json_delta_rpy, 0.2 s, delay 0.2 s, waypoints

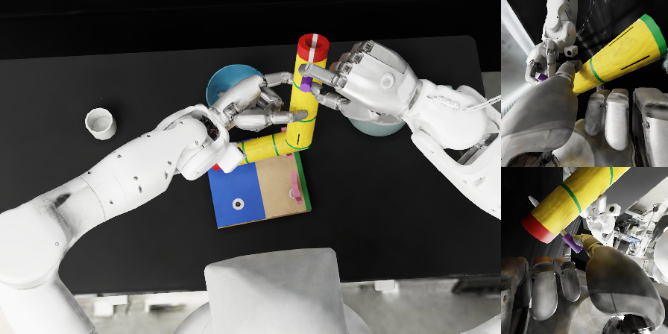R 474 -100 470, 48 65 -60, -53 -33 -78, 13, tips -50 -82 194, -48 -102 194, -30 -76 98, -10 -80 92, 9 -86 81. L 476 -102 359, -30 -95 6, 85 -30 -43, 45, tips -49 70 195, -50 126 196, -25 80 96, -5 82 91, 13 87 82. Camera 124 27 1283, 26 -3 -96, -11 -99 0

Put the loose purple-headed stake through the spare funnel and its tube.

{"right": {"position": {"x": 4.0, "y": -0.4, "z": -4.0}, "rotation": {"roll": 0.0, "pitch": 0.1, "yaw": 0.0}, "grip": 0.05, "thumb": {"thumb_x": -0.1, "thumb_y": 0.2, "thumb_z": 0.1}, "middle": {"middle_x": 0.0, "middle_y": 0.0, "middle_z": 0.1}}, "left": {"position": {"x": -4.0, "y": 0.4, "z": 2.0}, "rotation": {"roll": 0.1, "pitch": 0.0, "yaw": 0.0}, "grip": 0.37, "index": {"index_x": 0.0, "index_y": -0.1, "index_z": 0.0}, "middle": {"middle_x": 0.1, "middle_y": -0.1, "middle_z": 0.1}}}
